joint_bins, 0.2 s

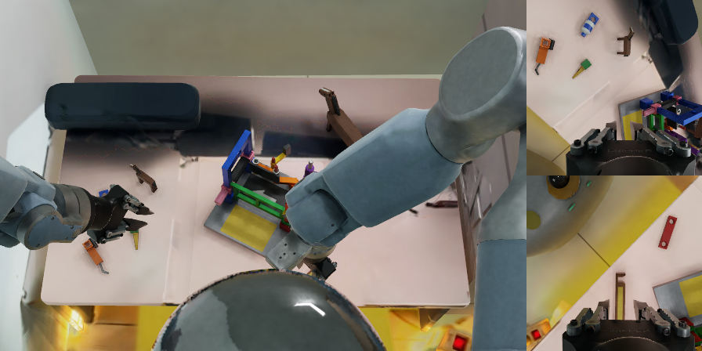R joints 44 76 -121 103 41 -22 -20, 355 -111 60, 0 0 -100, 81 59 0, 34. L joints -66 -72 149 -108 150 14 13, 447 155 174, 25 -44 -86, 64 -59 48, 20. Camera 5 8 1215, 43 -5 -90, -11 -99 0

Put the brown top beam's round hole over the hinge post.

119 130 128 121 126 128 131 81 128 128 128 128 128 128 128 54
